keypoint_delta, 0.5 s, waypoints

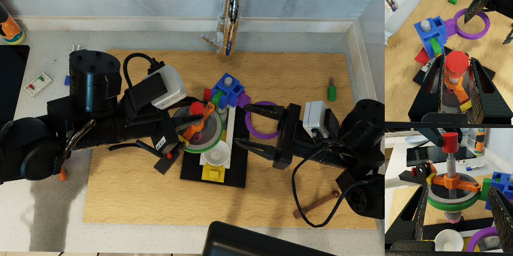R 93 490 191, -96 -2 28, 28 4 96, 60. L 1 458 205, 82 45 35, 37 4 -93, 22. Camera 706, 0 93 36, 100 0 0

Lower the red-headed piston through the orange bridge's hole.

R500500500499500496501500504 L501516503494501510504503484
